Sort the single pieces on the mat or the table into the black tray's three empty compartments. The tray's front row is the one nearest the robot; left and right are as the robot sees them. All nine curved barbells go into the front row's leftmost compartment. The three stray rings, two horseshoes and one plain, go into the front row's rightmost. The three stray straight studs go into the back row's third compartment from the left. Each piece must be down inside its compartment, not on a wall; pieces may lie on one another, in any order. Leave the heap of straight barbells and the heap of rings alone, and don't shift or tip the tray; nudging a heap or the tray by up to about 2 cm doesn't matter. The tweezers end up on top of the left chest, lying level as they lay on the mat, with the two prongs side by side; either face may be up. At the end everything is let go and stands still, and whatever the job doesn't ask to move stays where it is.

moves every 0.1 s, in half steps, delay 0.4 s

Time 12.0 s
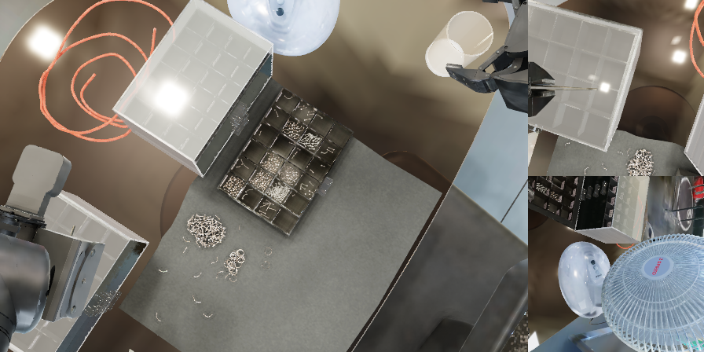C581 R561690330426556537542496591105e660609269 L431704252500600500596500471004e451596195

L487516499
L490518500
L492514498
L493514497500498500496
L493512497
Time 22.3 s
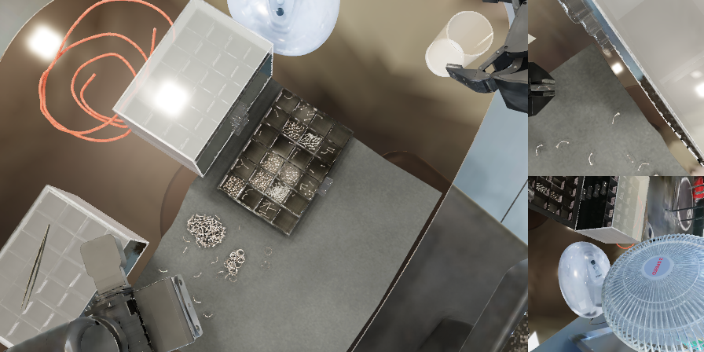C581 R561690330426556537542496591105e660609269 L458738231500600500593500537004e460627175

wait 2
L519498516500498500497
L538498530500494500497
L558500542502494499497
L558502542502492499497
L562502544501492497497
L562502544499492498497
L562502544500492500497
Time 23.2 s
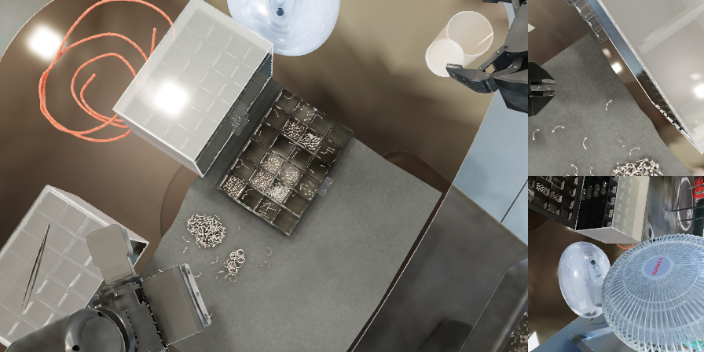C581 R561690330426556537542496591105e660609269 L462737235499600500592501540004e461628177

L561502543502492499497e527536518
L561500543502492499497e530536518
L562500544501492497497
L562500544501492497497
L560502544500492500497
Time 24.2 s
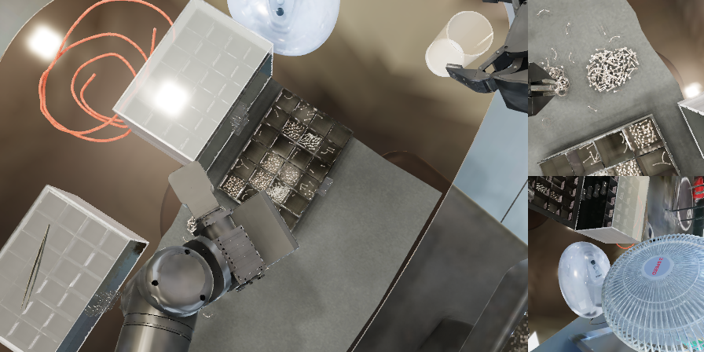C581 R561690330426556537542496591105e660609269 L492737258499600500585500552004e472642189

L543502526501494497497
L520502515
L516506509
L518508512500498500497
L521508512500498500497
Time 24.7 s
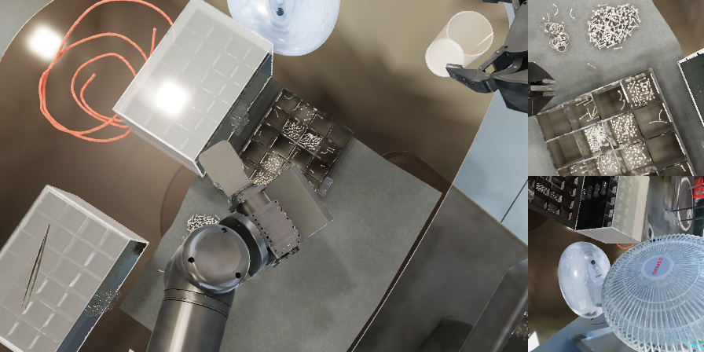C581 R561690330426556537542496591105e660609269 L502737265500600500583500556003e478647194

L515508507
L511506505498498501497
L511506505
L513508505
L512508504500498500497
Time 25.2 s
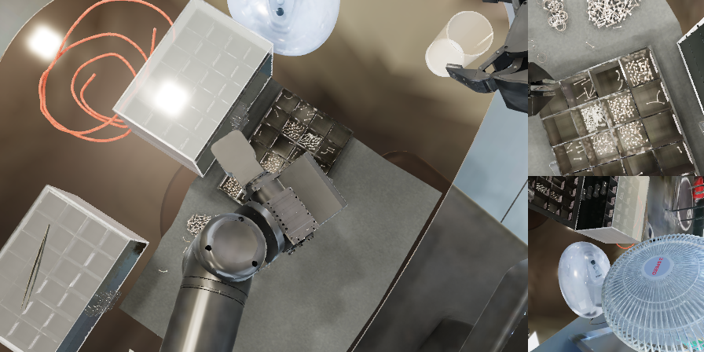C581 R561690330426556537542496591105e660609269 L507737269501600501581499558003e481648197

L509508503
L506506501500498500514
L504502499500498500509
L503502498499500498506
Le493494505
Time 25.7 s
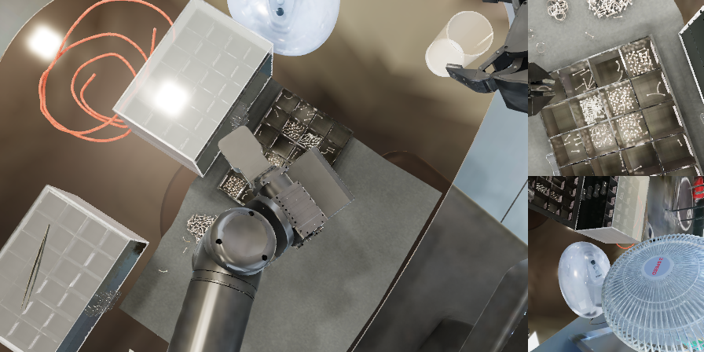C581 R561690330426556537542496591105e660609269 L509738270500600500580500559003e482649199

hold
hold
hold
hold
L481492484500498500505
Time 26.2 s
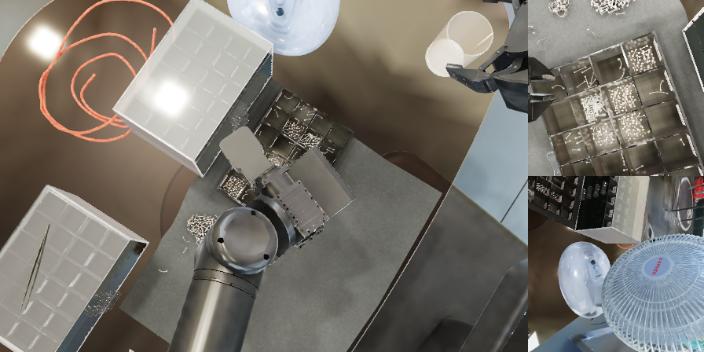C581 R561690330426556537542496591105e660609269 L509739270501600500580500560012e482649199

L463486467500494500505
L449488458499492503500
L449492462501492502500
L451496461502494499500
L448498460500494500500
L448498460500494500500
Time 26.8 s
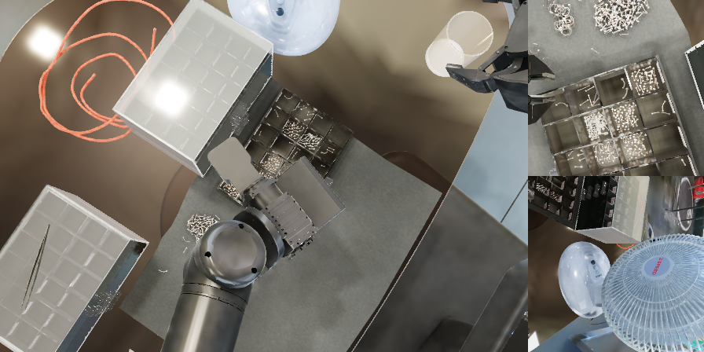C581 R561690330426556537542496591105e660609269 L505738265500600499579500562015e479648194

L450498459502494499500
L449502458500492500500
L448504460500492500500e493492461
L451508464500494500500e496494466
L456510465500494500500
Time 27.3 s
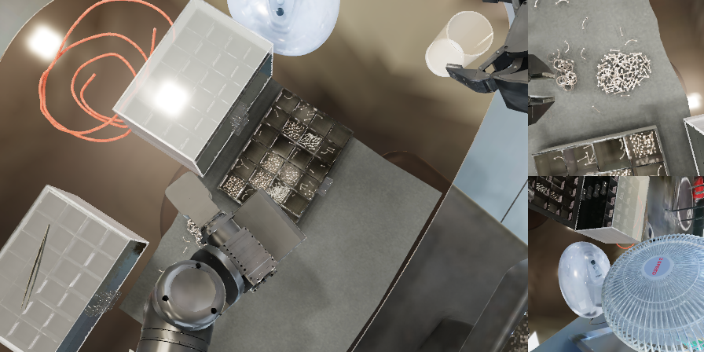C581 R561690330426556537542496591105e660609269 L492738255500600500575500566016e474645183

L469510473
L476510480500496500500
L479508483
L477508482500496500500
L483506485
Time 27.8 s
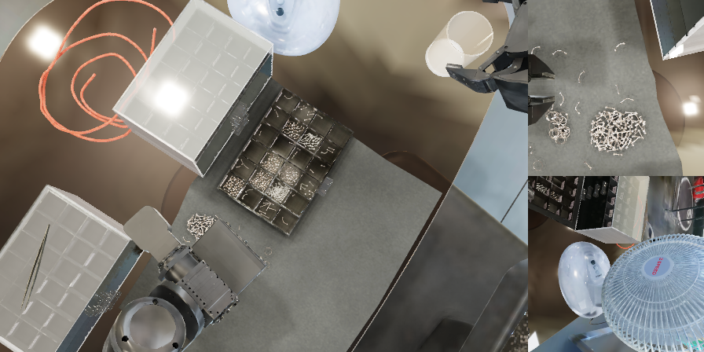C581 R561690330426556537542496591105e660609269 L480739245500600500571500570016e472642175

L485506489
L490504492
L490502492498498501500
L488502494
L487504492
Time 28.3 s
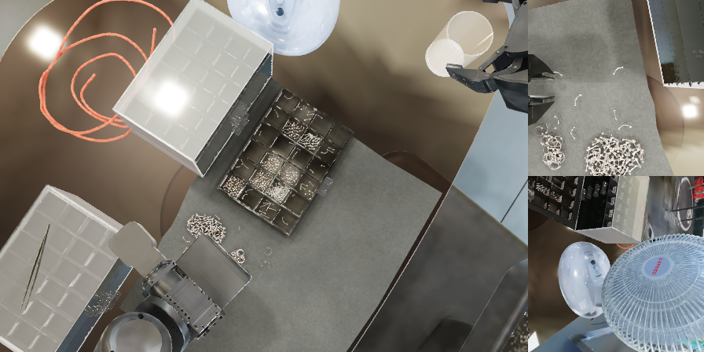C581 R561690330426556537542496591105e660609269 L476741241500600500570500572016e471641172

L486504490500498500500
L490502492
L493500497
hold
hold
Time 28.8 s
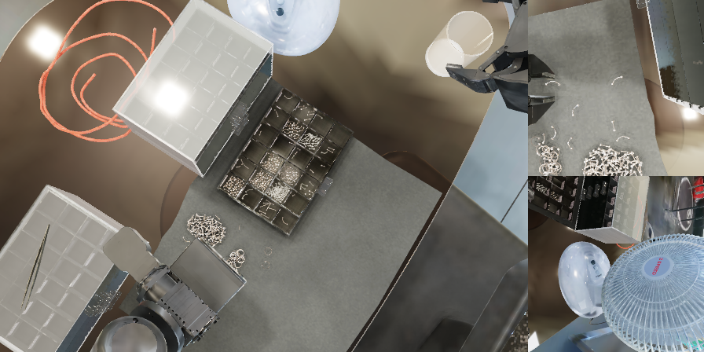C581 R561690330426556537542496591105e660609269 L474742239500600500569500572016e471640172

hold
hold
hold
hold
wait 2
L503508501
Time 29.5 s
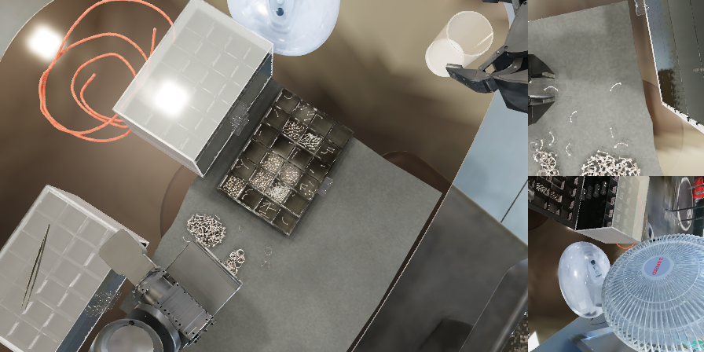C581 R561690330426556537542496591105e660609269 L473743239500600500569500573016e471640172

L503516501
L502518499
L502516496
L503512498
L504508499
L503504498500498500484
L502504499501498502484
L503502498500500500491
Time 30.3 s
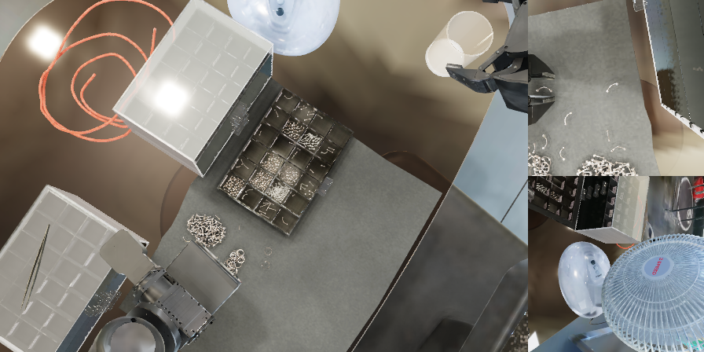C581 R561690330426556537542496591105e660609269 L473745239500600500569500573016e471641173

hold
hold
hold
L502488499
L500474500
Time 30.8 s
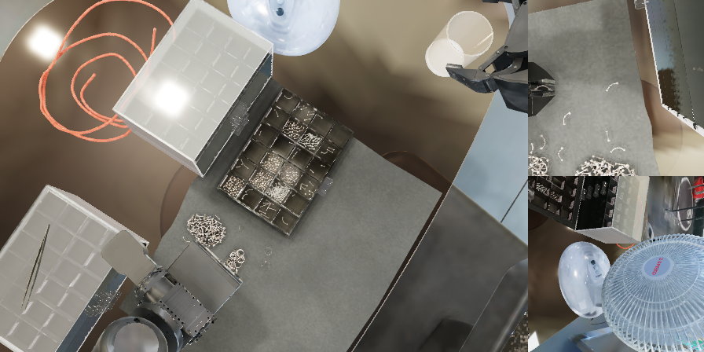C581 R561690330426556537542496591105e660609269 L473746239500600500568500573004e471641172

L499456503
L497446507
L497464507
L499486506
L498496501
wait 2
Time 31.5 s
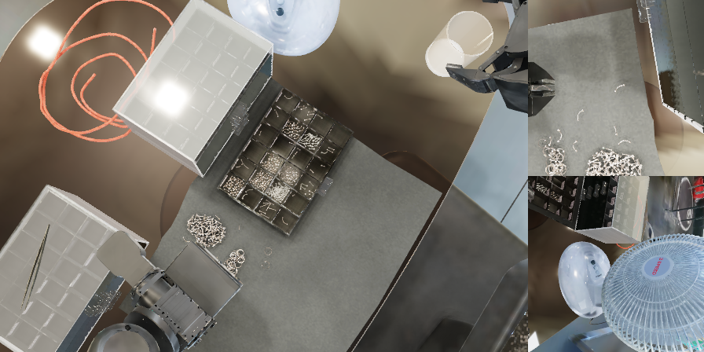C581 R561690330426556537542496591105e660609269 L473738238500600499568500573004e470639170

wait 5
L517500515
L536500531
L554500546
L557502543
L560502544
L560502544
L558502545
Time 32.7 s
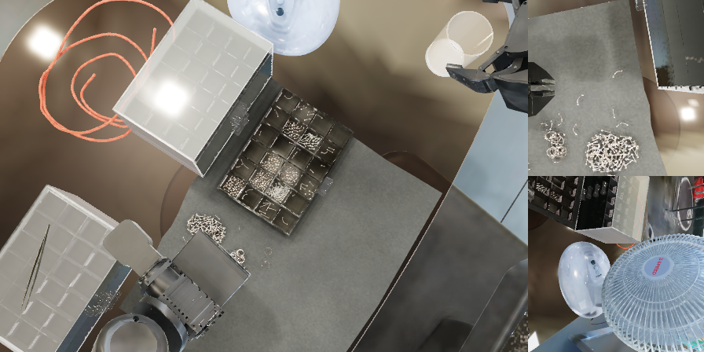C581 R561690330426556537542496591105e660609269 L476737242499600500568501573004e470640171

L557504543e532528532
L557504541e534528532
L557504543
L531504524
L529504521
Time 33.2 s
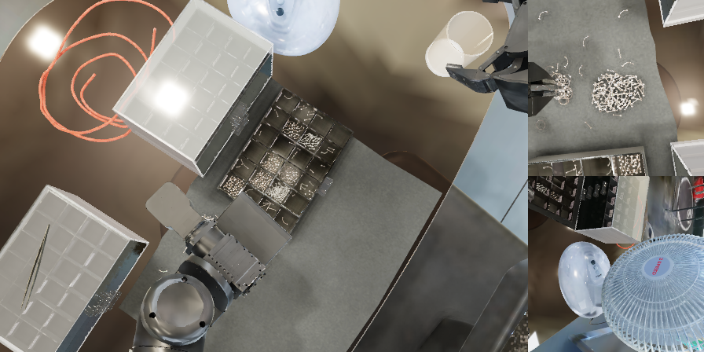C581 R561690330426556537542496591105e660609269 L491736255500600500569500573004e475646181

L530506523
L538504527
L520506511
L516508509
L517510510
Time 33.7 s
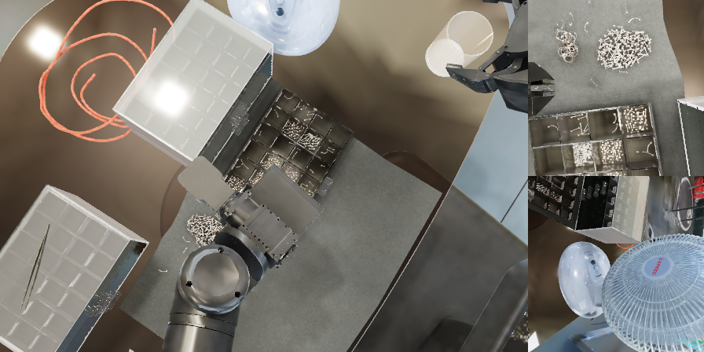C581 R561690330426556537542496591105e660609269 L501736264500600500568500573004e481650188

L521508510
L516508506e499496513
L515508507e496496512
L509506506
L509506506
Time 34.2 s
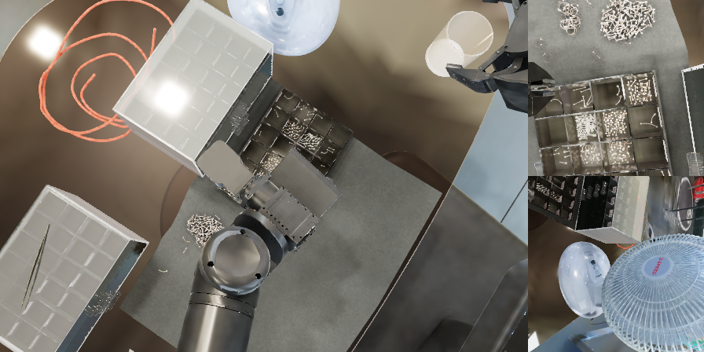C581 R561690330426556537542496591105e660609269 L506737269500600500568500573004e484652193

L509508506
L509508506
L506504501500500500514
L503502501500500500509
L504502499500500500506e492494503
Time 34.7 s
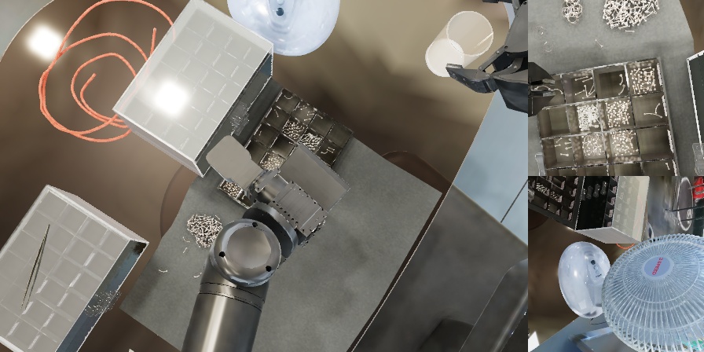C581 R561690330426556537542496591105e660609269 L508738270500600500568500573004e485652195

L503502498e492494503
hold
hold
hold
hold
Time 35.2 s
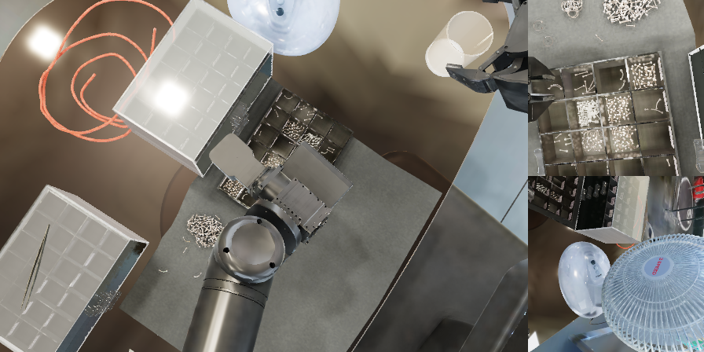C581 R561690330426556537542496591105e660609269 L509739271500600500568500573012e485651197

hold
L478494489500500500511
L456486479500500500511
L443490474501500502508
L444494475
L443502471
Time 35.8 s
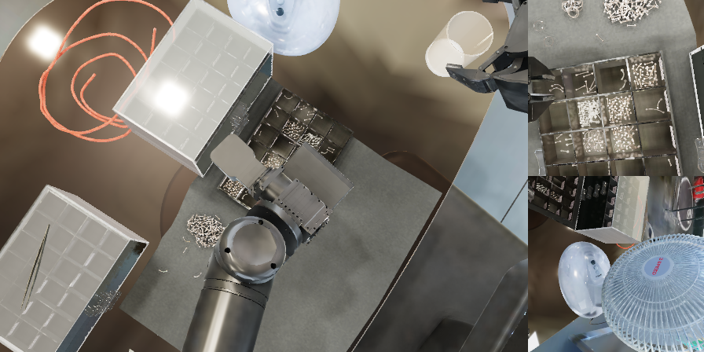C581 R561690330426556537542496591105e660609269 L509739270500600500568500573013e484651196

L443504474
L444508475
L448512478
L461508483
L471508486
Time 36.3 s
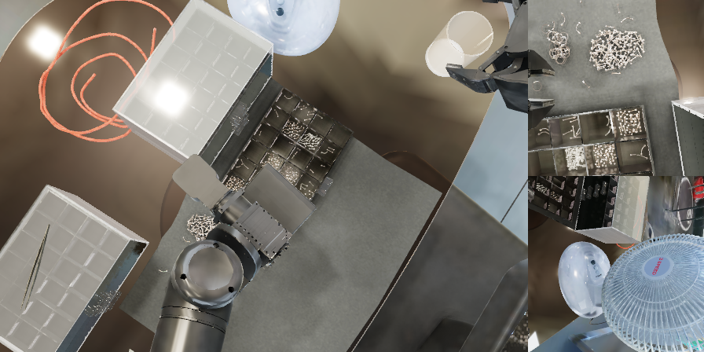C581 R561690330426556537542496591105e660609269 L497738264500600500569500573022e478647190

L473508489
L472508488
L479506490
L484506491
L489504495
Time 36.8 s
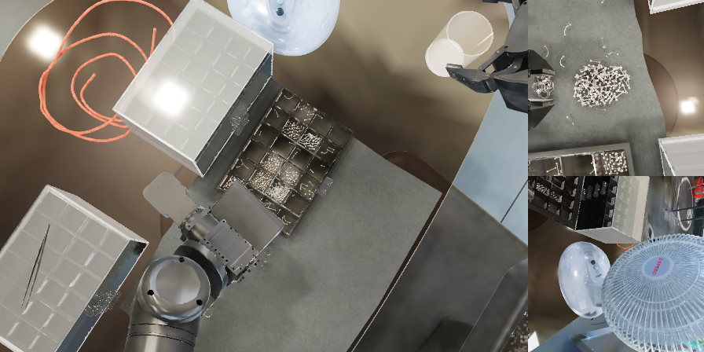C581 R561690330426556537542496591105e660609269 L487740258500600501569499573022e474645186

L488504494
L488504494
L485504493
L487504492
L491502494
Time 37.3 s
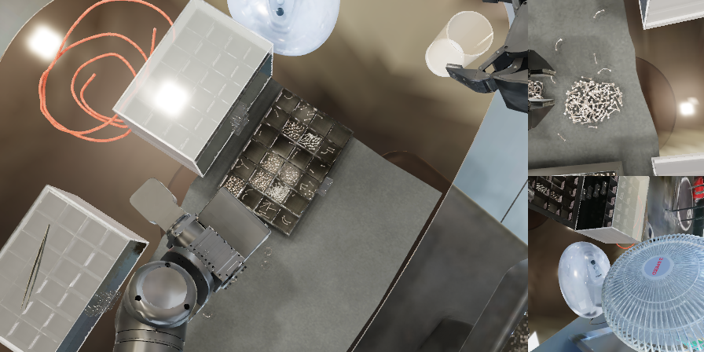C581 R561690330426556537542496591105e660609269 L483742257500600501568499573022e473644185

L496502498
hold
hold
hold
L499508498
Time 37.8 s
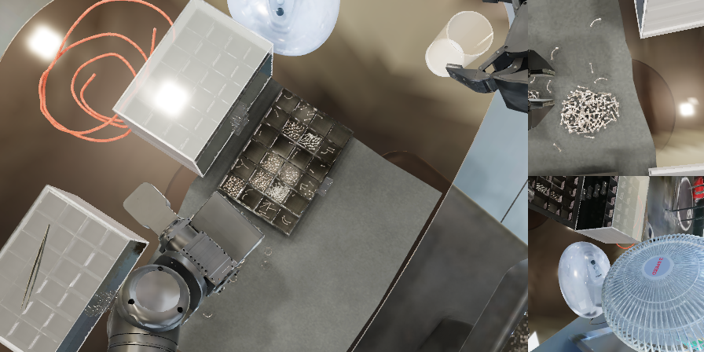C581 R561690330426556537542496591105e660609269 L480742255500600501568500573022e472643185

L499516498
L499518498
L501516497
L502512496
L502508496
L502504499499500498477
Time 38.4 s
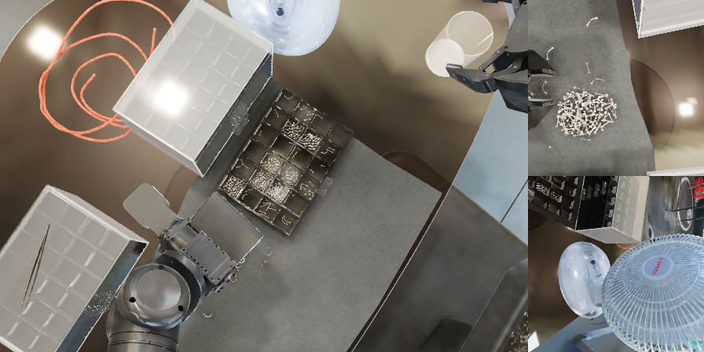C581 R561690330426556537542496591105e660609269 L480744255500600501568500573022e473643186

L502502499499500498477
L502500499500500500487
L502500499500500500488
L502500499500500500488
L502500499500500500488
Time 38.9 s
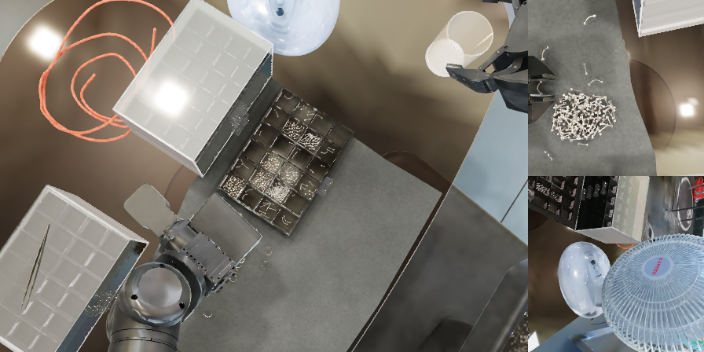C581 R561690330426556537542496591105e660609269 L480746255500600500569500573013e473644187

L502486499
L500472500
L498456504
L497446507
L497464507
L497486507
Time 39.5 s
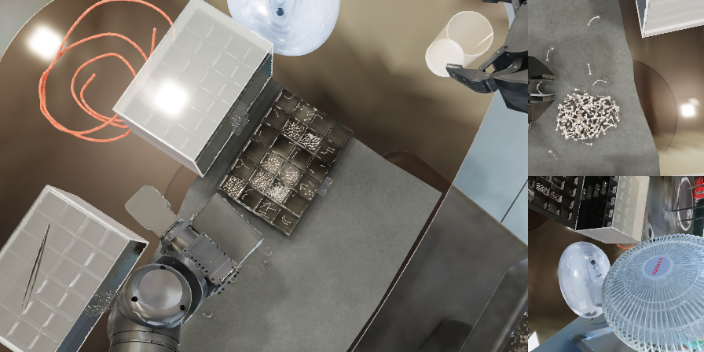C581 R561690330426556537542496591105e660609269 L480745254500600500569500573013e473643186

L497496502
L497496502
L497496502
L497496502
hold
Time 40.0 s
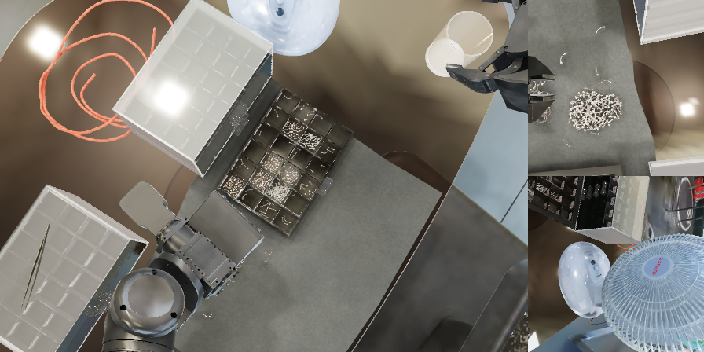C581 R561690330426556537542496591105e660609269 L480738255500600500569500573013e471642183

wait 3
L521500512
L540500523
L560500531
L565502530
L568504531
L568504531
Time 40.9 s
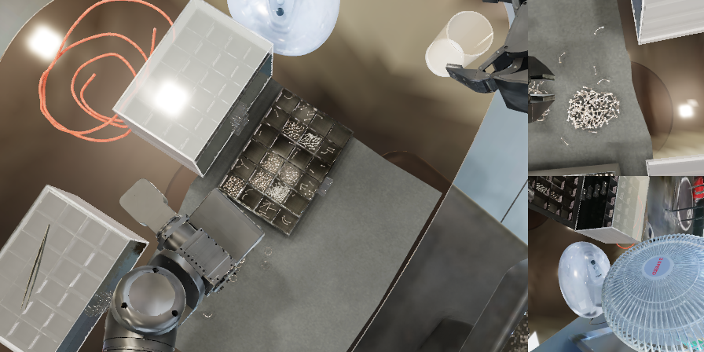C581 R561690330426556537542496591105e660609269 L482737256499600500568500573013e472642184

L540504516
L534504513
L533506516
L543504519
L525506507
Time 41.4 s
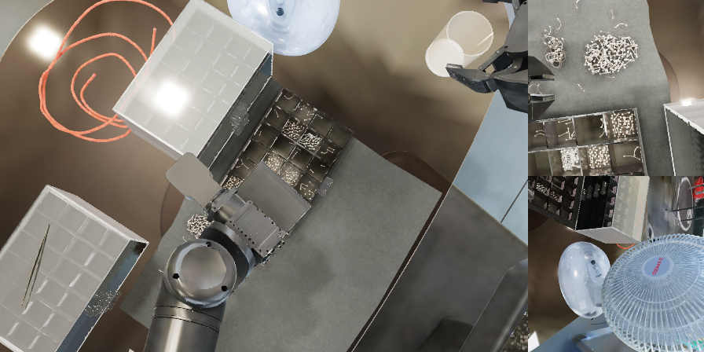C581 R561690330426556537542496591105e660609269 L495737264500600501568500573013e477647190

L518508505
L519510506
L523508508
L518508505
L514508503
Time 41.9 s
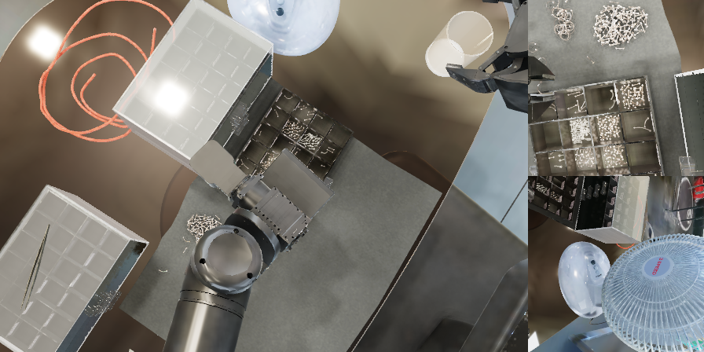C581 R561690330426556537542496591105e660609269 L503737269500600501569499573013e480649193

L513508501
L511508502
L511508502
L511508502
L507506500498500501514
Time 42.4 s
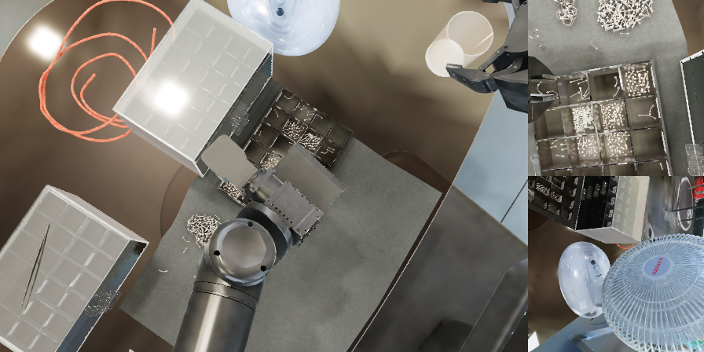C581 R561690330426556537542496591105e660609269 L507738271500600501569499573013e483650196

L503504498498500501509e493492507
L503502498500500500507e491492504
hold
hold
hold
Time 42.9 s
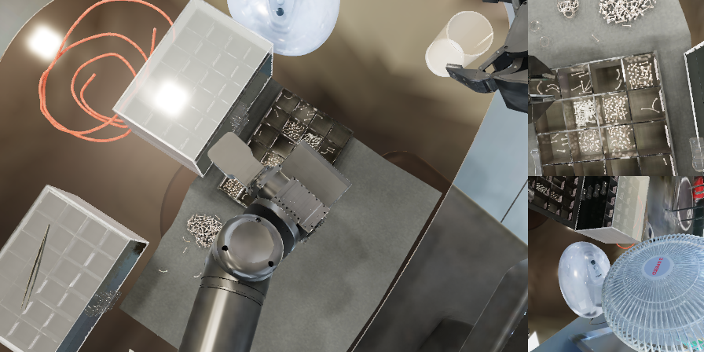C581 R561690330426556537542496591105e660609269 L509739272500600500569500573014e484651197

hold
hold
L480494485500496500500
L460486470500494500500
L446488464500492500500
L448492468500494500500
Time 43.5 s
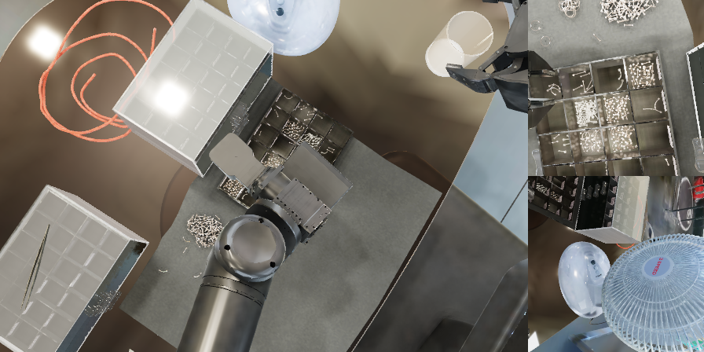C581 R561690330426556537542496591105e660609269 L509739271500600500569500573021e482650197

L449496465500494500500
L446498464500494500500
L446498464500492500500
L447498466500492500500
L449502465502494499500
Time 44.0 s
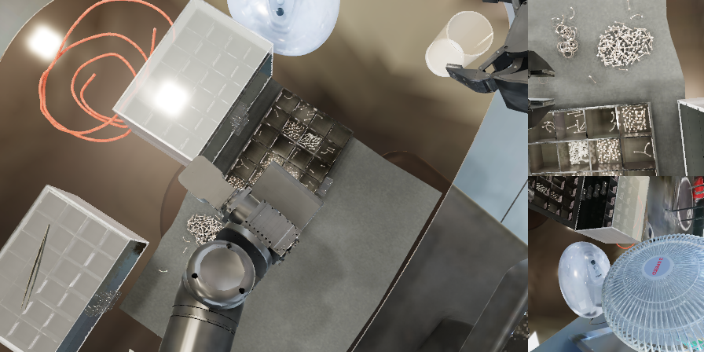C581 R561690330426556537542496591105e660609269 L500738264500600500565500576021e478648190

L447504466502494499500
L449506465500494500500
L452508470499494503500
L465508478e502500482
L473506482500496500500e503502486
